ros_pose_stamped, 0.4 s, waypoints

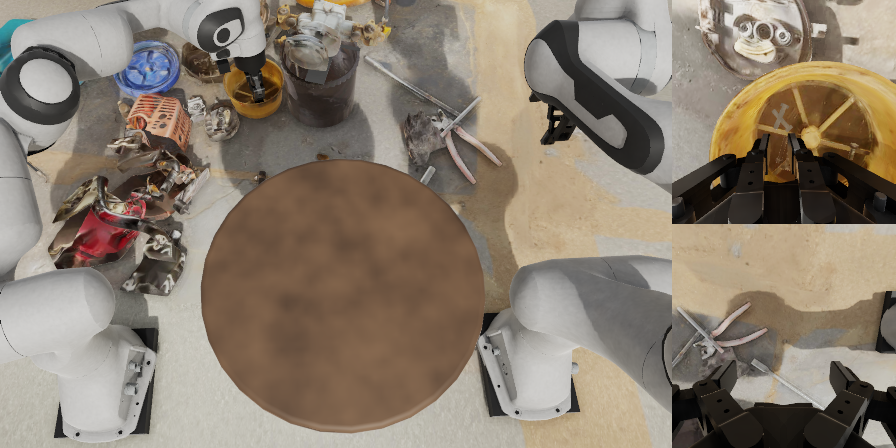R 333 -416 329, 1 0 -100, -100 -2 -1, 85. L 632 132 39, -17 -3 -98, 94 28 -17, 18. Camera -206 -15 1093, 41 -3 -91, -5 -100 1
right_pose: {position: {x: 0.3334, y: -0.4164, z: 0.3291}, orientation: {x: -0.715, y: 0.699, z: -0.006, w: 0.003}}
right_gripper: {position: 0.0850}
left_pose: {position: {x: 0.6323, y: 0.1322, z: 0.0388}, orientation: {x: -0.597, y: -0.797, z: 0.065, w: 0.058}}
left_gripper: {position: 0.0178}

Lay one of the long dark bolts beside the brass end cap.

left_pose: {position: {x: 0.6357, y: 0.1299, z: 0.0243}, orientation: {x: -0.591, y: -0.802, z: 0.069, w: 0.055}}
left_gripper: {position: 0.0182}
